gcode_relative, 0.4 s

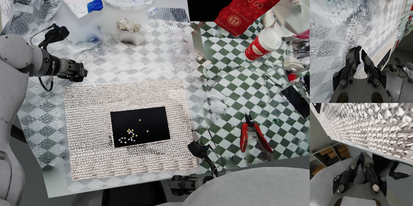R 94 -34 17, 7 68 -73, -12 -72 -68, 0. L 457 224 12, 14 -69 -71, -14 -73 67, 0. Camera 146 207 739, 27 -27 -93, -8 -96 26

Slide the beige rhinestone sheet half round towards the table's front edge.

T1 G91 G1 X9.4 Y0.1 Z-2.4
T2 G91 G1 X-12.2 Y0.2 Z2.4 A0.4 B0.8 C-0.3 S0.0
